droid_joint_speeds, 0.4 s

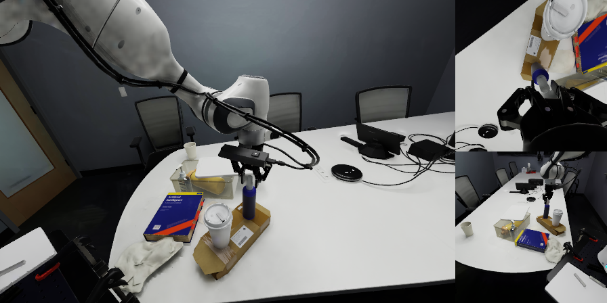R joints -24 40 1 -95 4 134 -31, 626 -254 212, 0 8 -100, -6 100 8, 48. Camera 205 -480 590, 72 52 -46, 54 -84 -11

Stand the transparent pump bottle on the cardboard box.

[0.06, -0.28, 0.01, -0.06, -0.03, -0.21, 0.10, 0.45]
